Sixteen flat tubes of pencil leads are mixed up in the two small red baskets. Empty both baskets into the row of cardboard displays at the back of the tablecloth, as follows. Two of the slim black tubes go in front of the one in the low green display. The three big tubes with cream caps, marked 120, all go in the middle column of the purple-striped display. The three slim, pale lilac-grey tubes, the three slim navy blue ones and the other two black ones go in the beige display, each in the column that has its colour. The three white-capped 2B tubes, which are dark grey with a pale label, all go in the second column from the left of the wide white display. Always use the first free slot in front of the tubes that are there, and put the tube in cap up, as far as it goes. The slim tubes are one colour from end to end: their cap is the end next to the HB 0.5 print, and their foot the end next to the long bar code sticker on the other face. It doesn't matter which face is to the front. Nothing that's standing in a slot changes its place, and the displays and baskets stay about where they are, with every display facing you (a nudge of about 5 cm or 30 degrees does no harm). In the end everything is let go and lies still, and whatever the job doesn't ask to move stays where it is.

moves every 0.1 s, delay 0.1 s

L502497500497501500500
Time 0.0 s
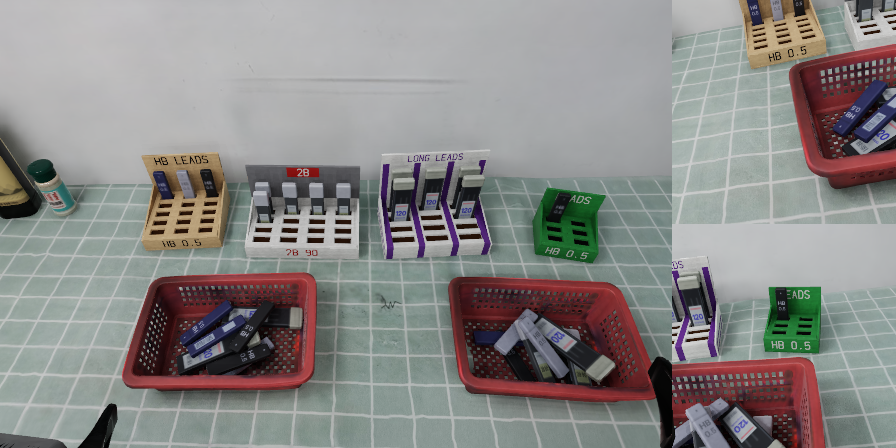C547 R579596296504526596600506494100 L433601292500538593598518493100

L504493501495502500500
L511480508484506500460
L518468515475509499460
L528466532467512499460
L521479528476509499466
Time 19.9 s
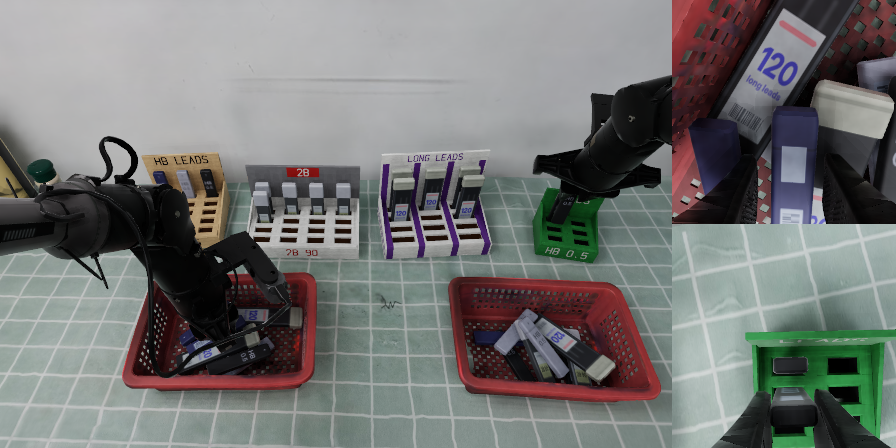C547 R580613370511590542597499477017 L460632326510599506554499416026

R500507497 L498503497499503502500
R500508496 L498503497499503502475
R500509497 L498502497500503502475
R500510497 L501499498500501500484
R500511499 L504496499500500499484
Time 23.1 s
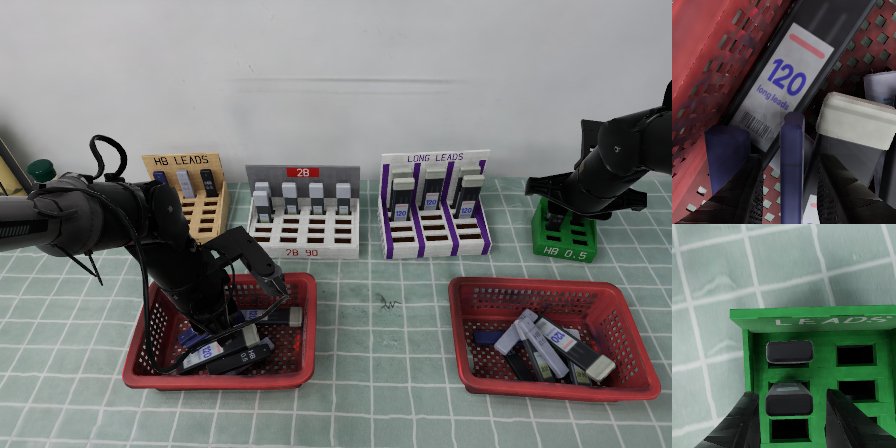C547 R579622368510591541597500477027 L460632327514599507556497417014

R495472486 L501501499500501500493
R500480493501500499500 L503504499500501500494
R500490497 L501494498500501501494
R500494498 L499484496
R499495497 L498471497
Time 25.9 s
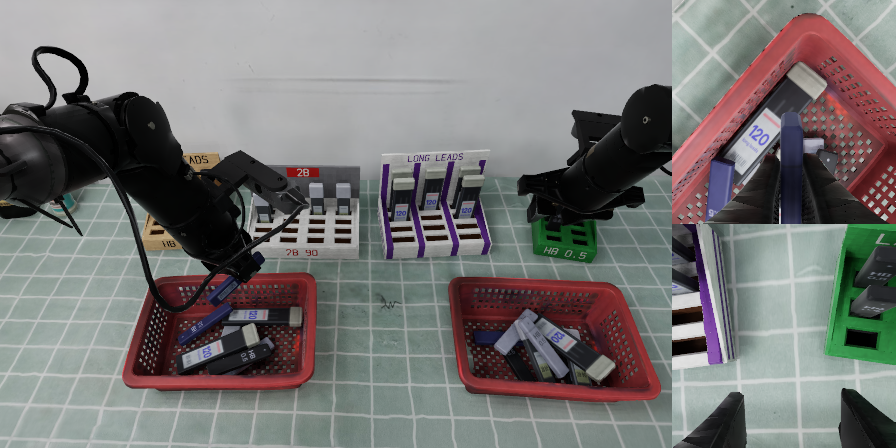C547 R564612356488593534599513498039 L474607333530594514569488429007

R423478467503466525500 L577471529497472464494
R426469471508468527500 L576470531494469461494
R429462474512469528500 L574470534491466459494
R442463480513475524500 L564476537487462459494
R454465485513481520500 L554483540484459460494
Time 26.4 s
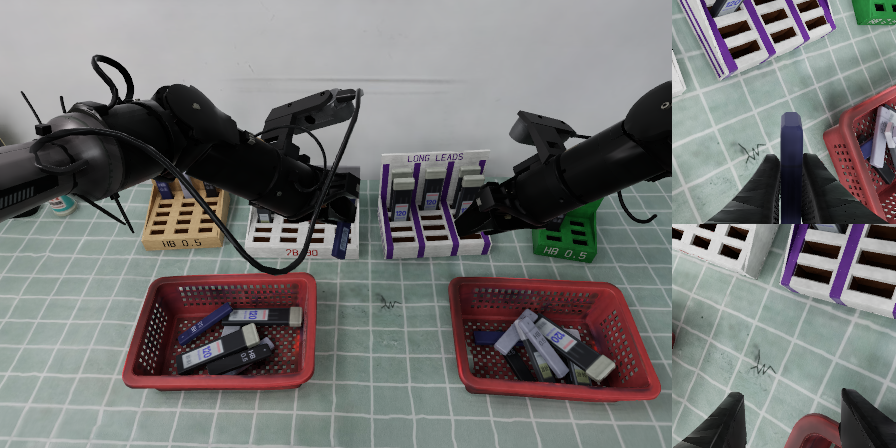C547 R535601343444579525580544541039 L504594346564571530576446463007

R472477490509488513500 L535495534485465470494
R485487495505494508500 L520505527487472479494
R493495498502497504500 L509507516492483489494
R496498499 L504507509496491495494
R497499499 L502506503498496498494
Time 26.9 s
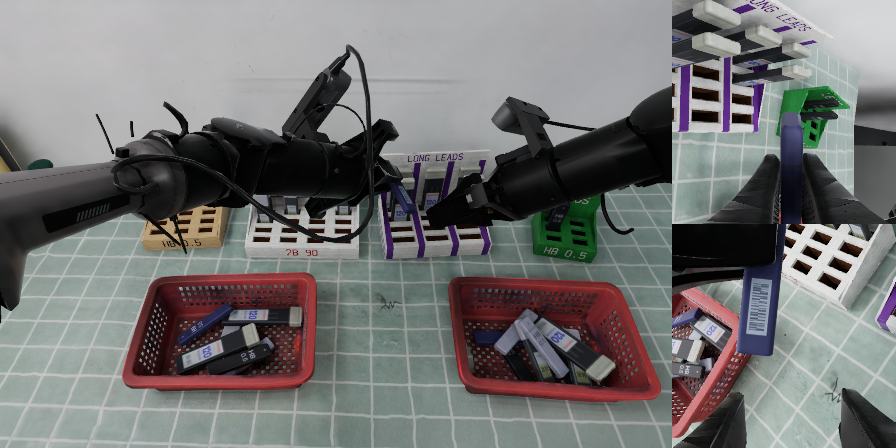C547 R526594340431568524567549555039 L515591358569553549559420503008

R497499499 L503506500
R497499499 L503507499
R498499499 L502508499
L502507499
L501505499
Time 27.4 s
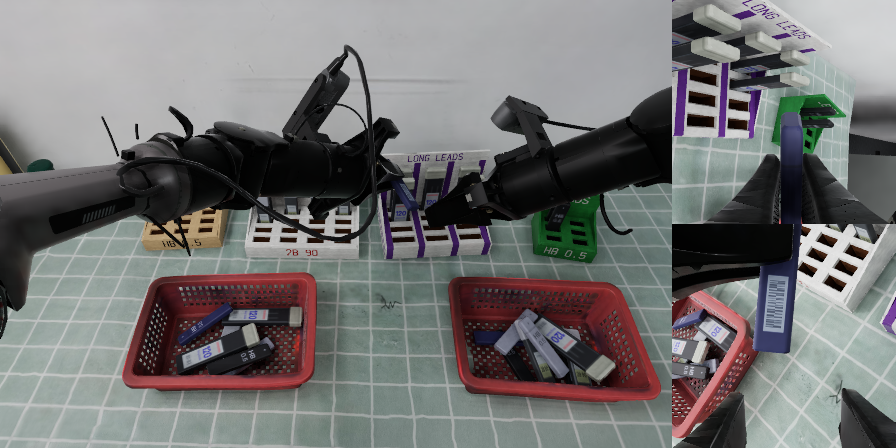C547 R526593340430567523566550556039 L516591358569552550558419505008

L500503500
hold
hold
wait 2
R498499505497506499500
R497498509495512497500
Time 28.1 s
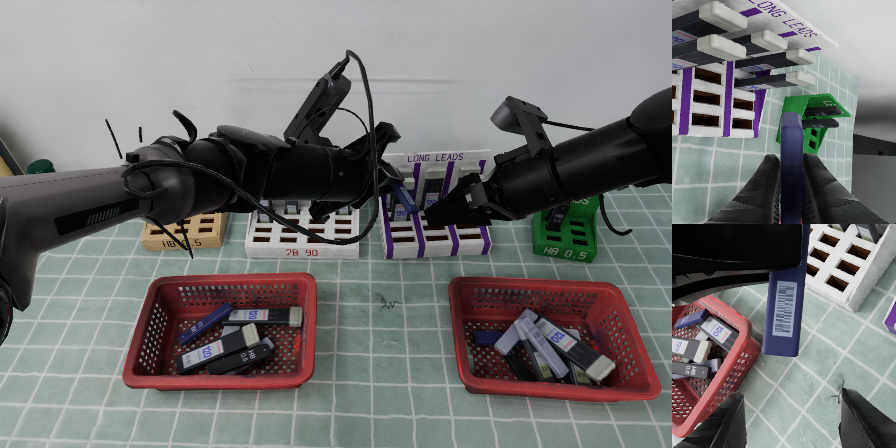C547 R526593340430567523566550556039 L516593358569553550558419505008

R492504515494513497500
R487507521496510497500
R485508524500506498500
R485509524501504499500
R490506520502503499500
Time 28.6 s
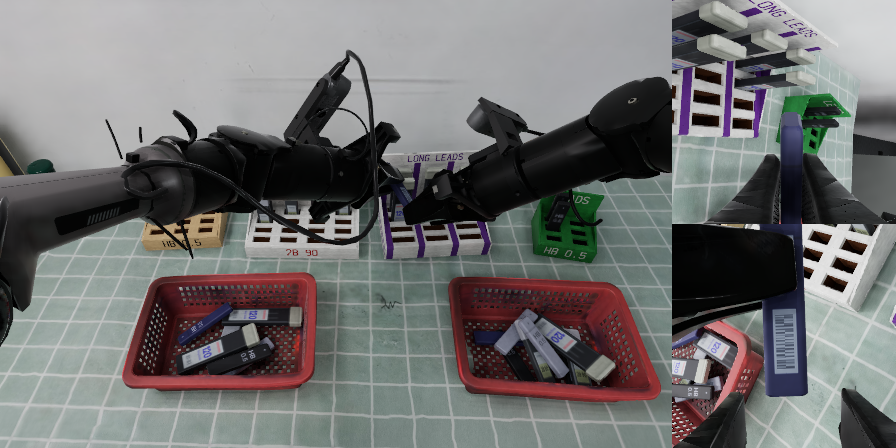C547 R520596343433571523572553545039 L516593358569553550558419505008

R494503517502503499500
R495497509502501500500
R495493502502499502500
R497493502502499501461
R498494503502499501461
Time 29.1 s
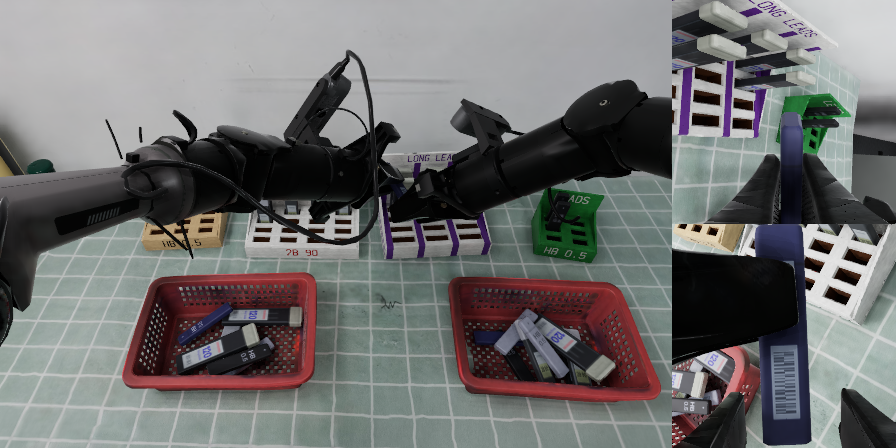C547 R517598345433571523572553544039 L516593358569553550558419505008

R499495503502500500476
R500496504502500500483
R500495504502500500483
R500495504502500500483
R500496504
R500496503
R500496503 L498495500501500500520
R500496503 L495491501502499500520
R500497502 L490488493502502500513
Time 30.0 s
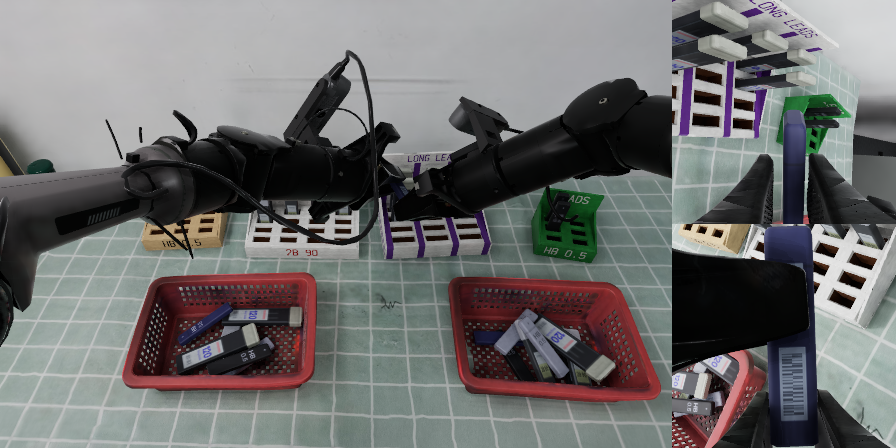C547 R516597346432570524571553546017 L516593358569553550558419506019

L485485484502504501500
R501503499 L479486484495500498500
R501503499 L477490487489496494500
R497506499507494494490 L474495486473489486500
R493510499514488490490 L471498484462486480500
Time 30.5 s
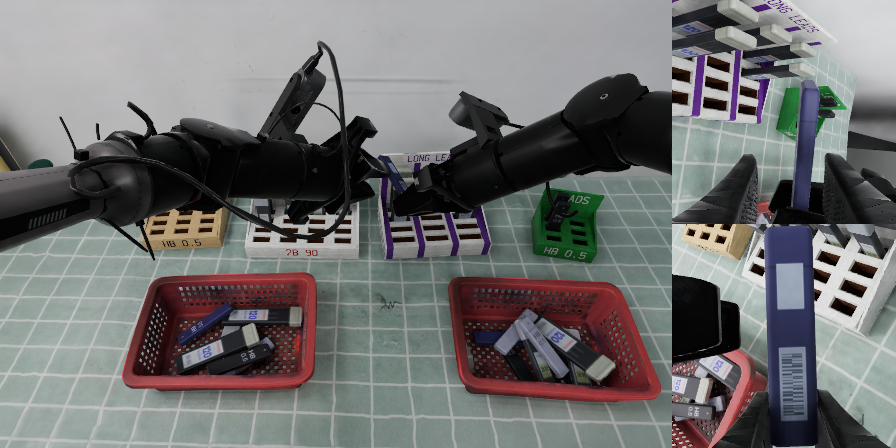C547 R516596346432569524571553546017 L510589355569553548557418509026

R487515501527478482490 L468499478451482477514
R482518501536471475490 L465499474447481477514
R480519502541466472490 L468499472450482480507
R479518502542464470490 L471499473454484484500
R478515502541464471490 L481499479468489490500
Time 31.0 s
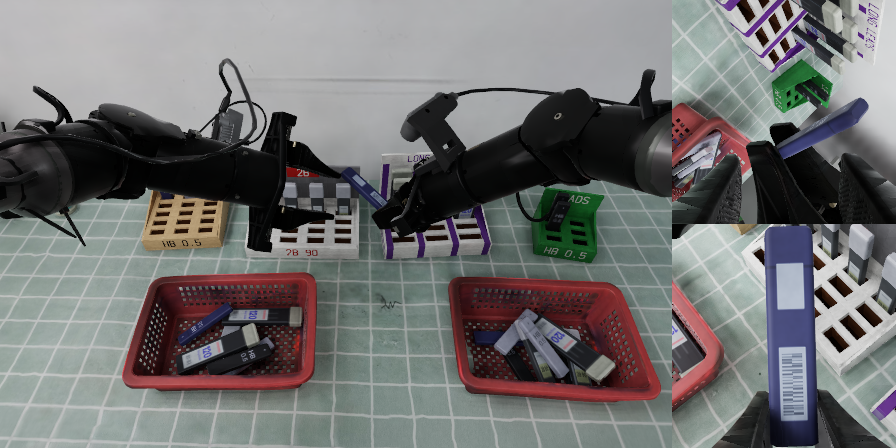C547 R510601346441574532554507584017 L495589347576557531519435574039

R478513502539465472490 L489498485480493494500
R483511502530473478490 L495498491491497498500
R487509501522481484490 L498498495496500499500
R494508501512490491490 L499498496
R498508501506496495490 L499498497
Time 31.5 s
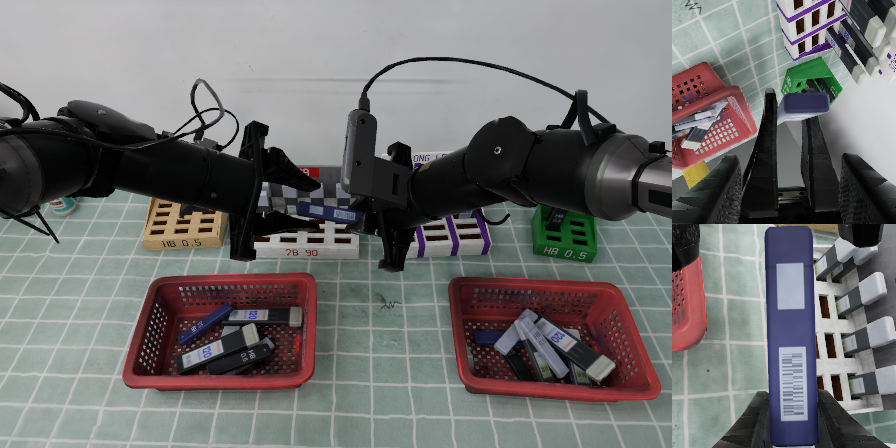C547 R503603347446573542510456589017 L491590343578558524508453588040

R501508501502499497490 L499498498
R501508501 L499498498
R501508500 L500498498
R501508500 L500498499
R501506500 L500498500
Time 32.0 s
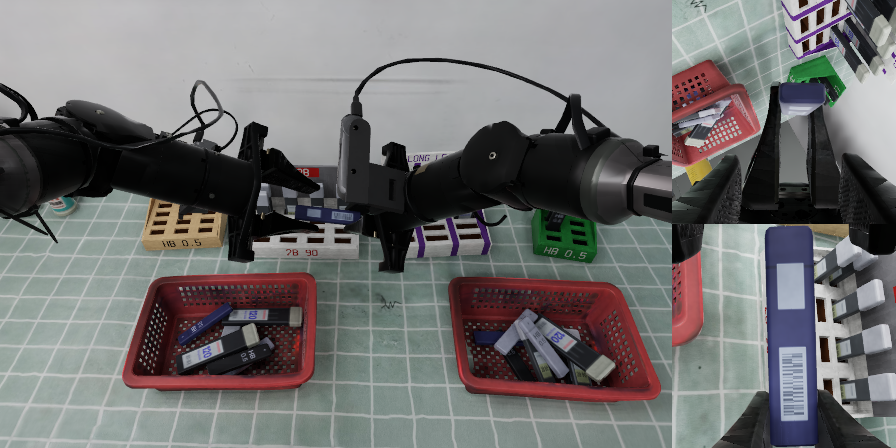C547 R503604348447573544507452588017 L491590342578558523508453588040

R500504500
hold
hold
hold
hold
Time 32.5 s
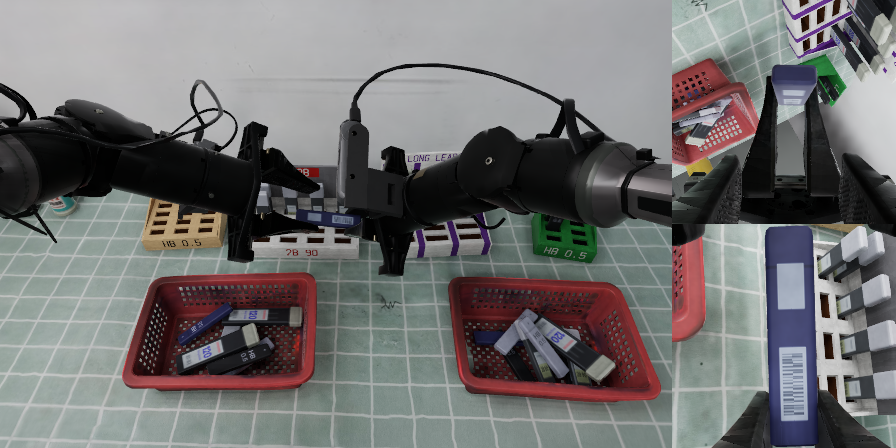C547 R503605348448573544506452588017 L491589342578558523509454588040

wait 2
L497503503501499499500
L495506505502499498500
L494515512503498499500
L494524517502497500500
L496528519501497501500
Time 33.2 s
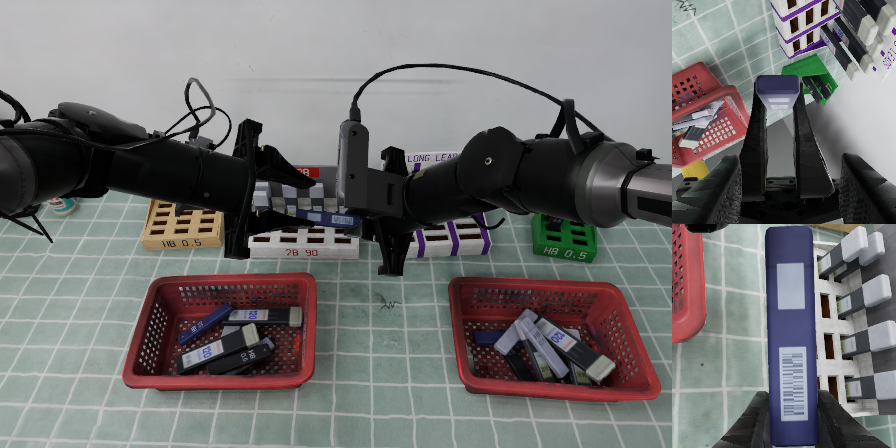C547 R503605348448573544507452588017 L490590344579556526507450587040

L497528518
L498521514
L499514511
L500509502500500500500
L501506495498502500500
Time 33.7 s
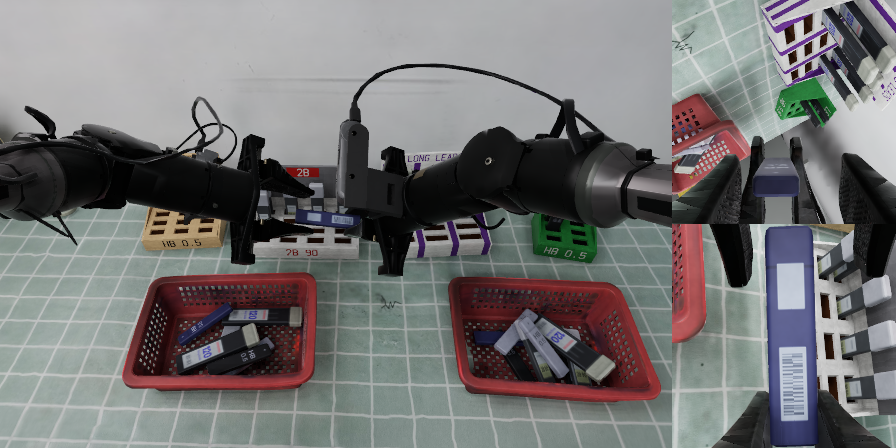C547 R503605348448573544507452588017 L489597348578557526507451587040

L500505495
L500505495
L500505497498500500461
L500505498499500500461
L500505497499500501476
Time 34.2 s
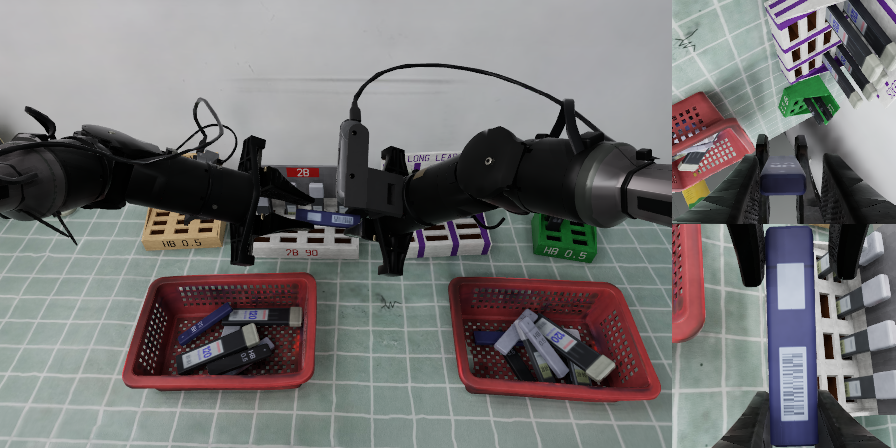C547 R503605348448573544507452588017 L489598348578557525508451587021

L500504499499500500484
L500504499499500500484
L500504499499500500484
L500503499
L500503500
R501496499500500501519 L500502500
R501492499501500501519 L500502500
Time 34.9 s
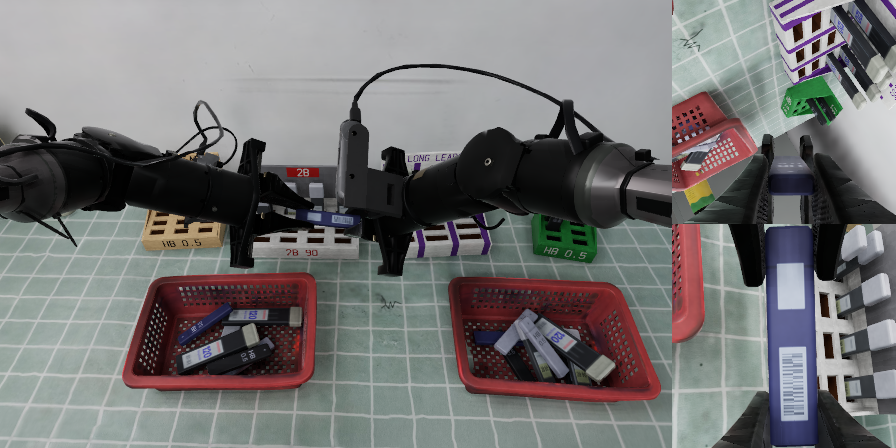C547 R503605348448573544507452588019 L489598347578557525508452587017

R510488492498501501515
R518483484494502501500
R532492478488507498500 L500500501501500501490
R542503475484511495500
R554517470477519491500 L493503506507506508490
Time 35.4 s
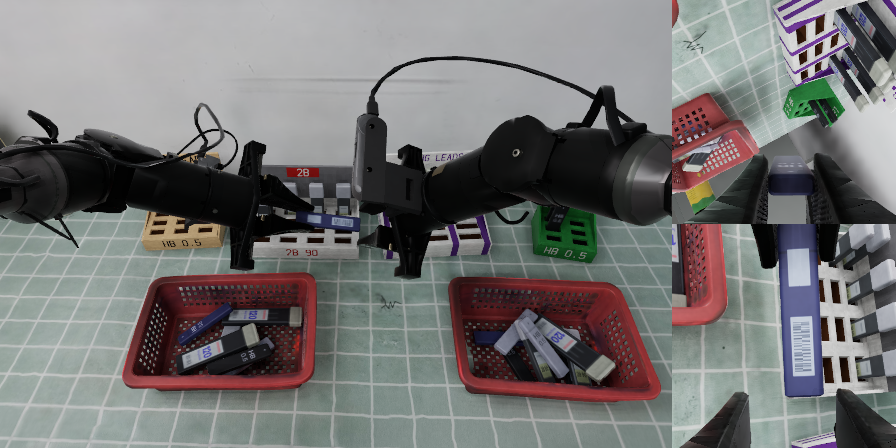C547 R509602343450577540509459591035 L489599347578558524508452588017

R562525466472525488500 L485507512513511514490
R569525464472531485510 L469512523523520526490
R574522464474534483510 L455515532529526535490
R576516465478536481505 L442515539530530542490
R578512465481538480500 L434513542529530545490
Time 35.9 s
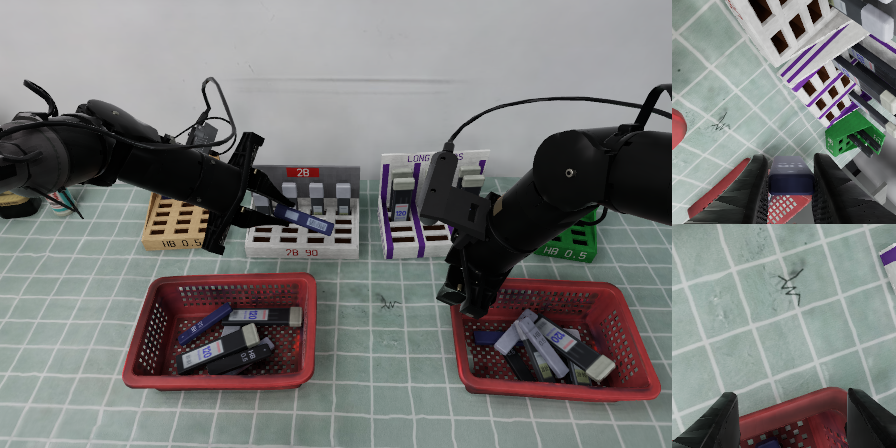C547 R534611328479596521538488592044 L479603355565573524542440568017

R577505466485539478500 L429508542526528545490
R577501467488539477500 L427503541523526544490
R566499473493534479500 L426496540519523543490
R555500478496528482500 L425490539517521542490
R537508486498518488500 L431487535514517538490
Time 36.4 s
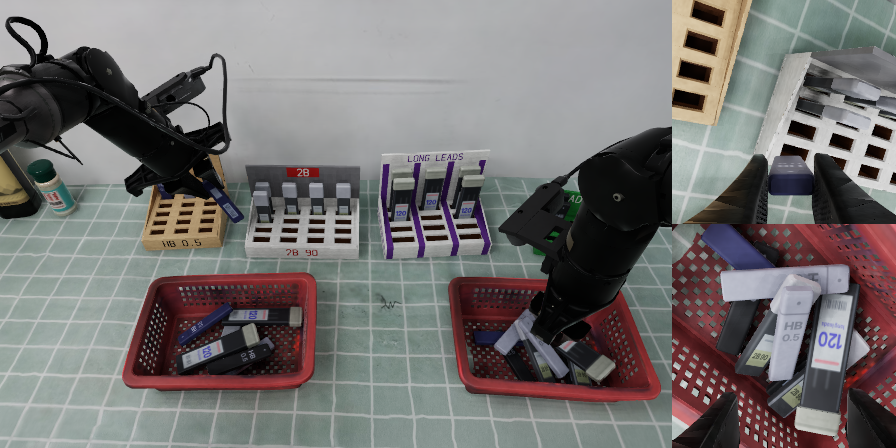C547 R562613315516599504574485565044 L451607371525591533591467524017

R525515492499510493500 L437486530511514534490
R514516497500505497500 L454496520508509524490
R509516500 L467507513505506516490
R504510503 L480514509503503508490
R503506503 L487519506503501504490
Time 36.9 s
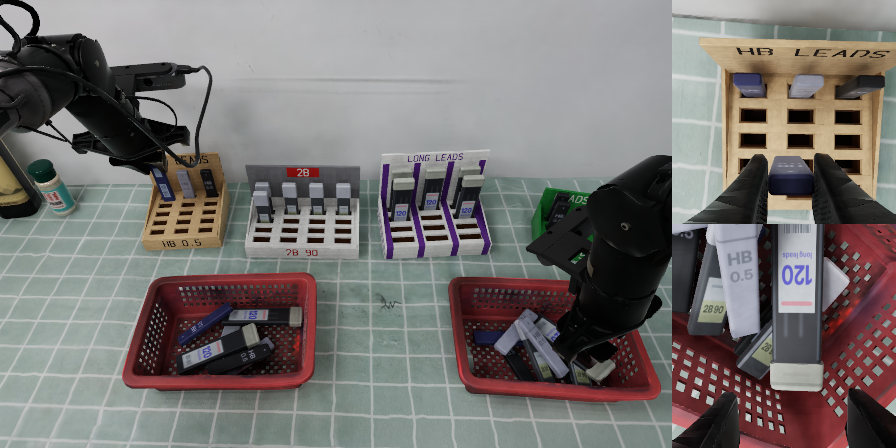C547 R570617311524597499580480557044 L430607380498591541600500505017

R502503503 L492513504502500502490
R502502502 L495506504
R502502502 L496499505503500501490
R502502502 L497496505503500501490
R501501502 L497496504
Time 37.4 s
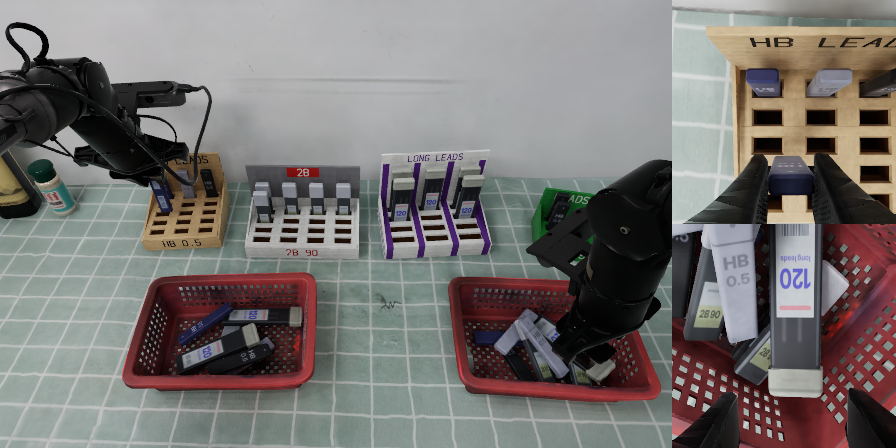C547 R571618311524597500580480556044 L428612380497591541600502504017

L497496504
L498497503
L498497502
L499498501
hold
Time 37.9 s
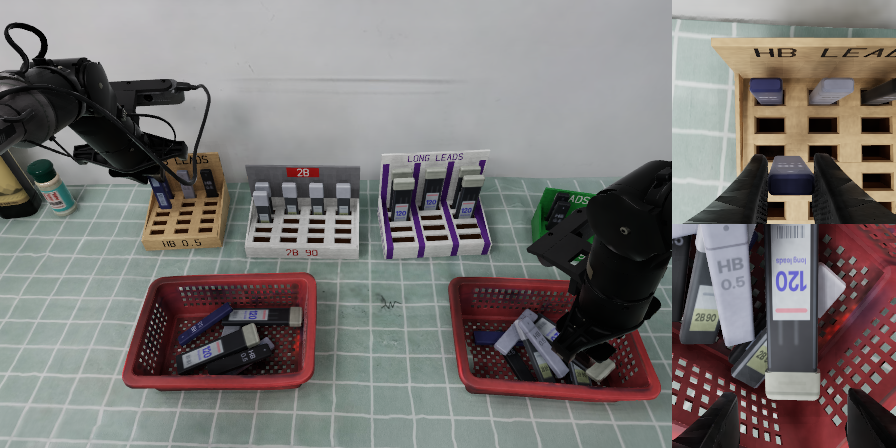C547 R571618312524597500581480556044 L428612381497590542600502504017

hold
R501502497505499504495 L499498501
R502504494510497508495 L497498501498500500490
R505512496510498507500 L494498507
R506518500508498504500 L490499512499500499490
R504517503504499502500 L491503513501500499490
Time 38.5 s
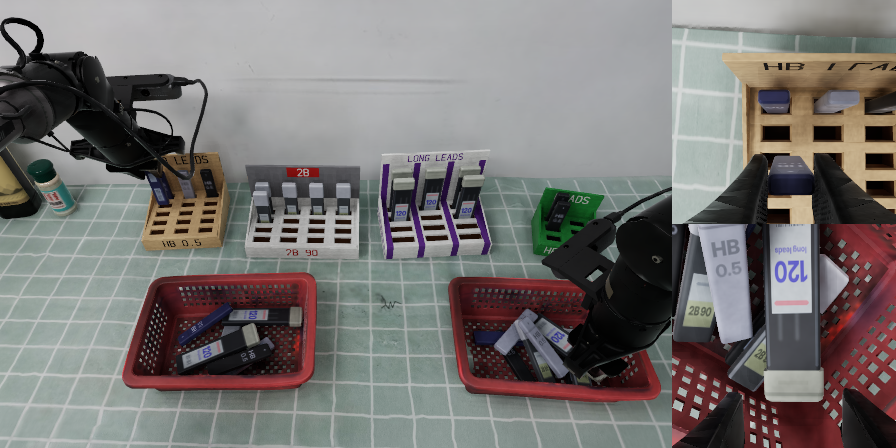C547 R573622310519598507581480555040 L426610383496590543600502505017

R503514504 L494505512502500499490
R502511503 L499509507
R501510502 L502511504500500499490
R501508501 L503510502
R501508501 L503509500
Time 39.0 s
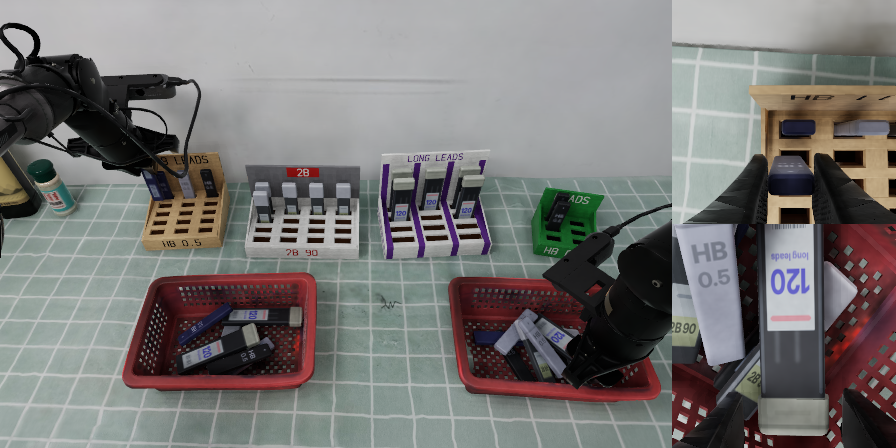C547 R574627311518598510581479555040 L424612386496590544600503505017

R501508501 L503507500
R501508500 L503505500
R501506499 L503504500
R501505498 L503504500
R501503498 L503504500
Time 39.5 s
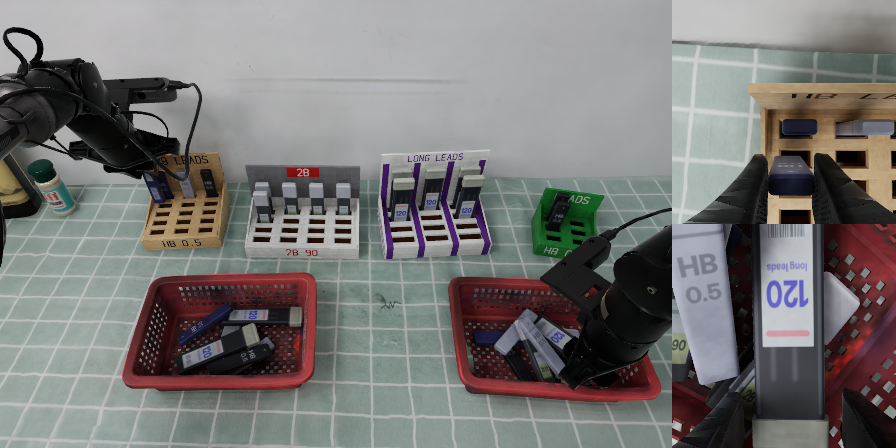C547 R574630312518598511581479555040 L423614386495590544600503505017

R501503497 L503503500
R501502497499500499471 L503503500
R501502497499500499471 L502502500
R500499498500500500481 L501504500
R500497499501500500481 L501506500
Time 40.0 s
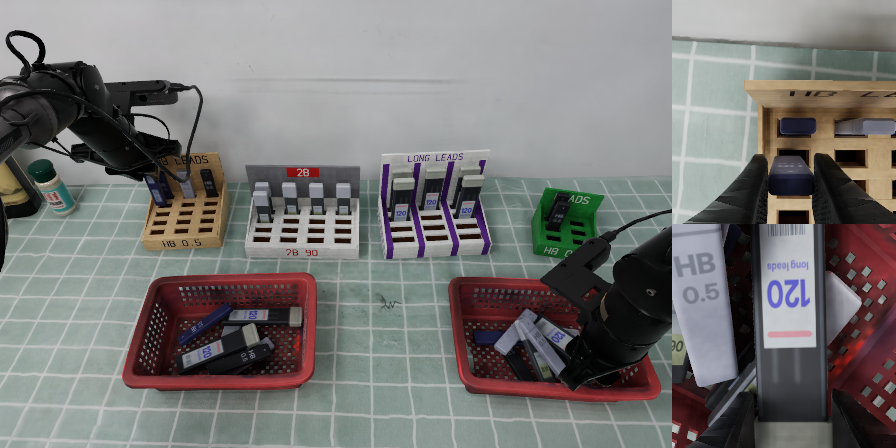C547 R575630312518598511581479555031 L424615386496590544600502505017

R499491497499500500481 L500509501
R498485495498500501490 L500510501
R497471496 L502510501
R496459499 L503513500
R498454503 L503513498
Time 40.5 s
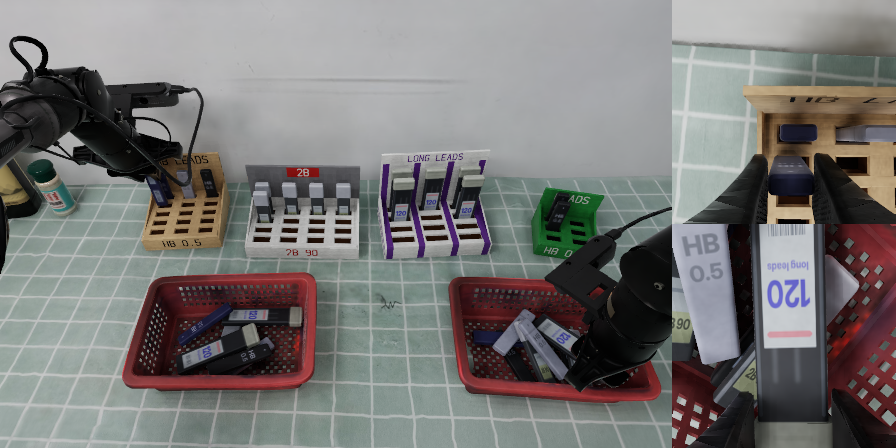C547 R575626310518598509581480555031 L424616387496589545600502505017

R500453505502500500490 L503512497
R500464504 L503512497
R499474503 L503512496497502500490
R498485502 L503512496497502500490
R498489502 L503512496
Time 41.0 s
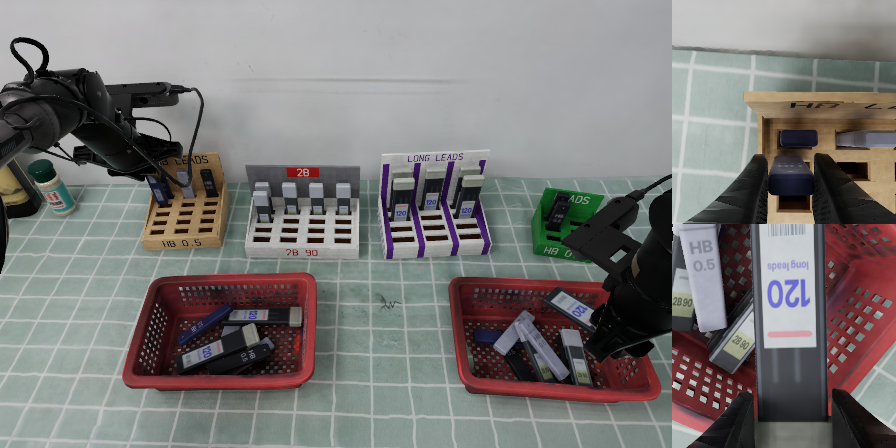C547 R575614311519598510581479555031 L424616387496589546600502505017

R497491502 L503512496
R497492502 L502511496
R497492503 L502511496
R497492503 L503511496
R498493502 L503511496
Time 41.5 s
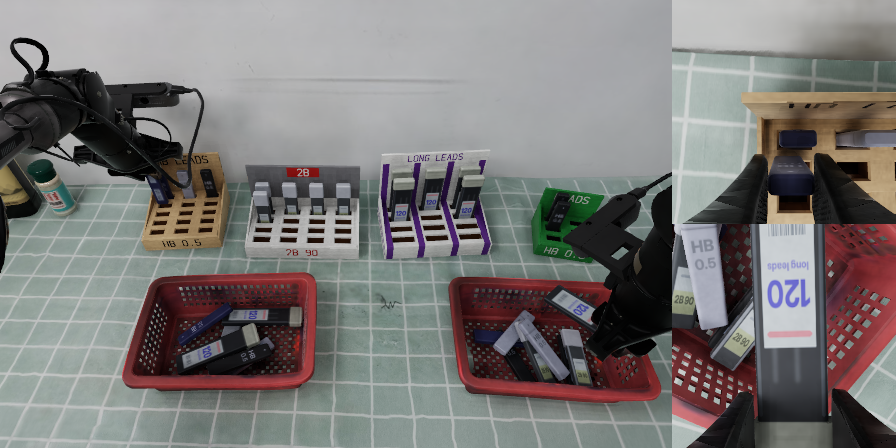C547 R575613311519598510581479555031 L424616387496588546600502504017

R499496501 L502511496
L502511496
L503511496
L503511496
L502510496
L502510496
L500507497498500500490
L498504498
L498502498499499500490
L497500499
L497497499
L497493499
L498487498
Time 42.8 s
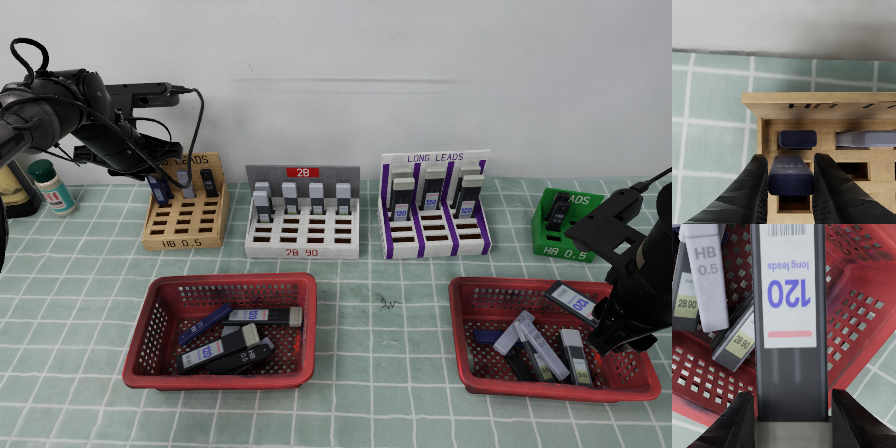C547 R575611312518598511581479554031 L424616387496588546600502504017

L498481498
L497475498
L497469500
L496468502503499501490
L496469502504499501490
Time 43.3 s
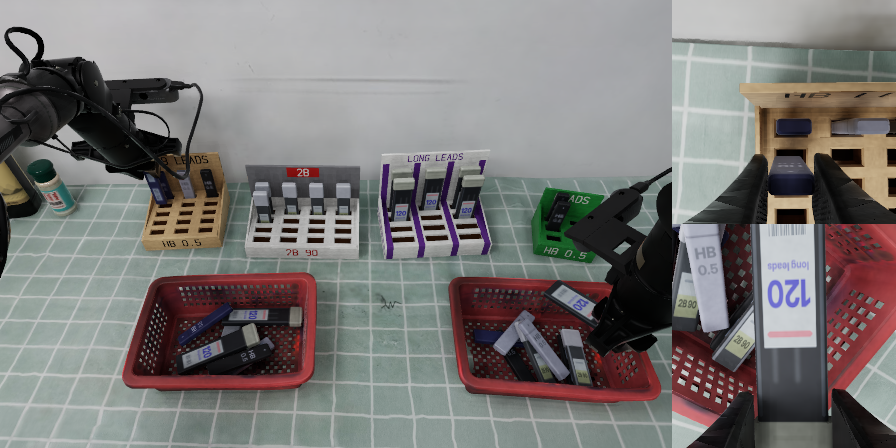C547 R575611312518598511581479554031 L424613386497590543600502504017

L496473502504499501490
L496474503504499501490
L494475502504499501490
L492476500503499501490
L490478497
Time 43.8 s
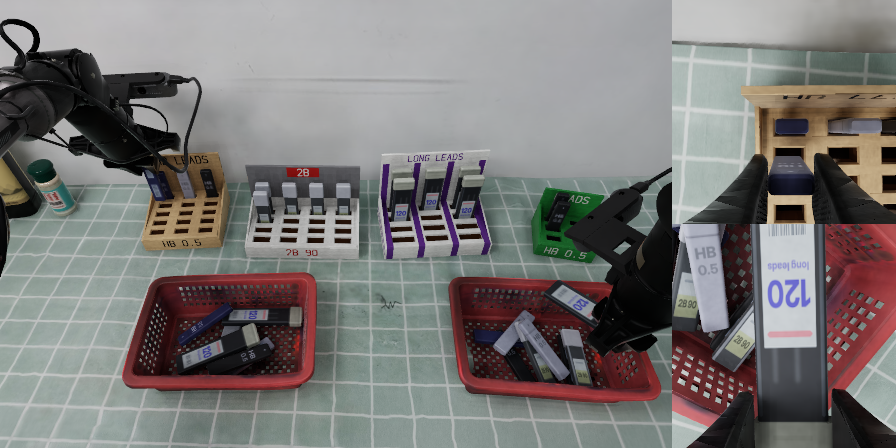C547 R575611312518598511581479554031 L424612386497590542600502504017

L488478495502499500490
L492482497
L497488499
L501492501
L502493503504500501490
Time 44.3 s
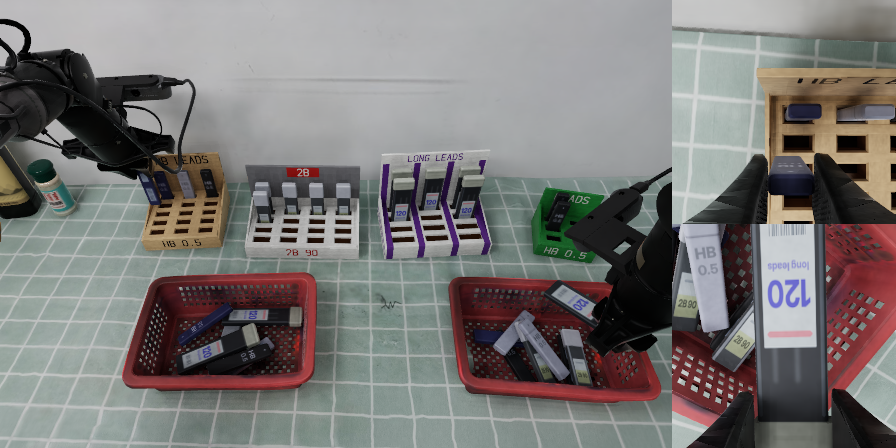C547 R575611312518598511581479554031 L423613384497591540600501505017

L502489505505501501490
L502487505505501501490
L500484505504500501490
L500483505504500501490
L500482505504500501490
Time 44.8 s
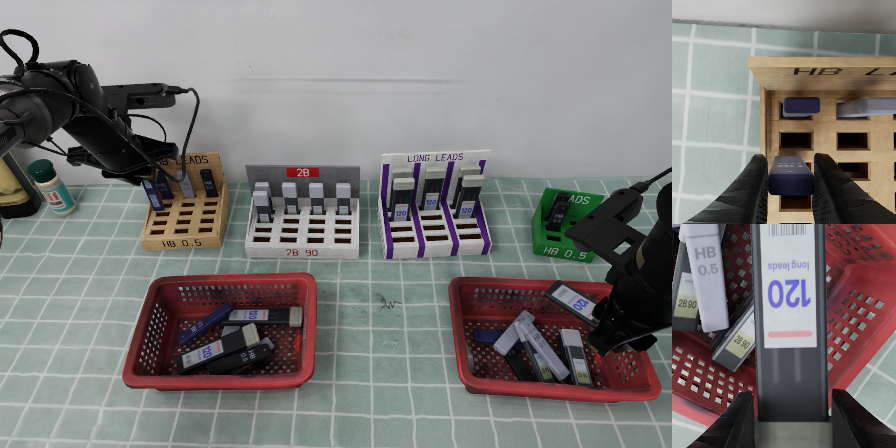C547 R575611312518598511581479554031 L423615384497591541600501504017

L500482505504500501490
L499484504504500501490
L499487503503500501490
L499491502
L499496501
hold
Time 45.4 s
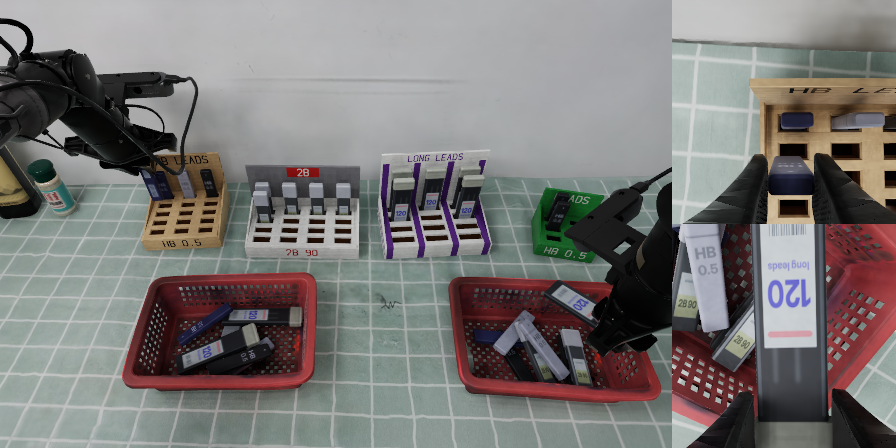C547 R575611312518598511581479554031 L424611385497590544600502504017

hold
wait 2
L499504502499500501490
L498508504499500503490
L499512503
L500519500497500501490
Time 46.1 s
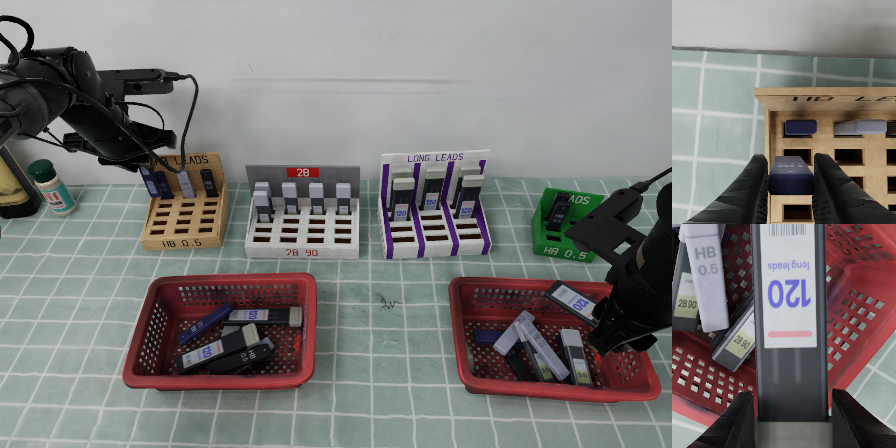C547 R575611312518598511581479554031 L423610386495589544600504504017

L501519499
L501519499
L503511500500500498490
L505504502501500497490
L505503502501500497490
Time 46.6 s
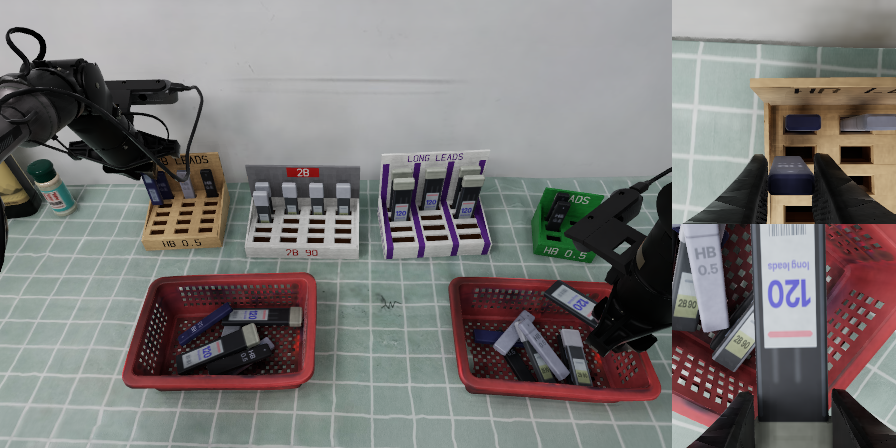C547 R575611312518598511581479554031 L423614386494590543600504504017

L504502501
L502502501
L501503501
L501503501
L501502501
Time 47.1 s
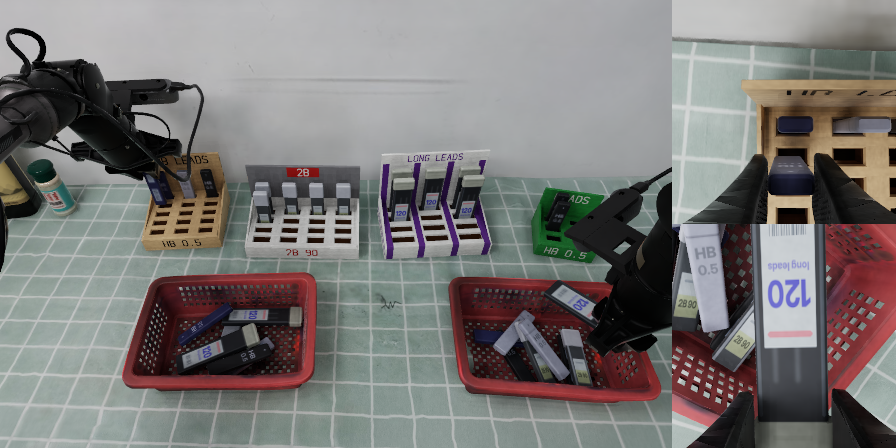C547 R575611312518598511581479554031 L424614386496590543600503504017

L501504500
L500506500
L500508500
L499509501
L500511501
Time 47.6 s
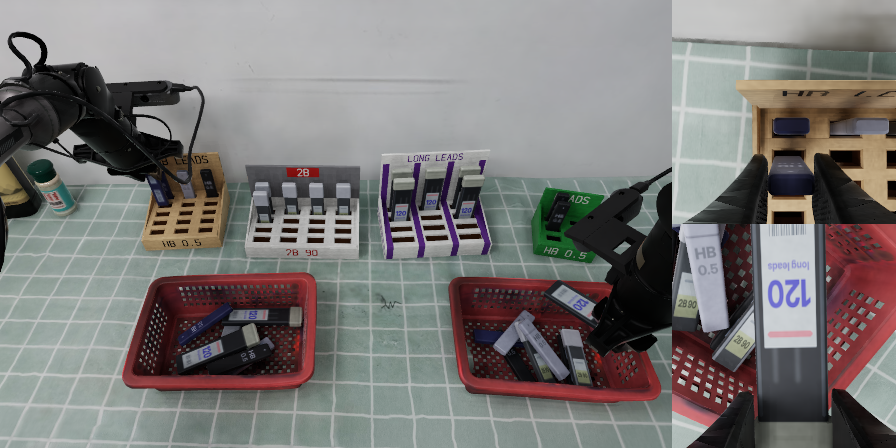C547 R575611312518598511581479554031 L424615386496590544600502505017

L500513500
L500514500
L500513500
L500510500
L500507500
